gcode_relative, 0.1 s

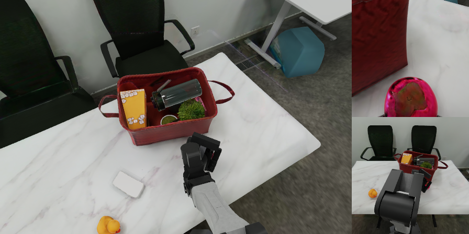R 249 -260 40, 25 -79 -56, -95 -30 0, 72. Camera 158 5 775, 33 -39 -86, -76 -65 0

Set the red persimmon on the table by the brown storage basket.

G91 G1 X0.0 Y0.0 Z0.0 A0.0 B0.0 C0.0 S68.4
